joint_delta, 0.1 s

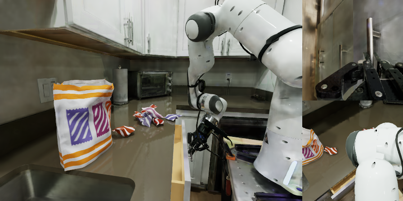R joints -22 47 -29 -136 83 114 -54, 293 -201 -120, 40 57 -72, 81 14 57, 11. Camera 237 528 308, 35 -91 -21, -93 -36 1

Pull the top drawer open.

R510496484481483519511489
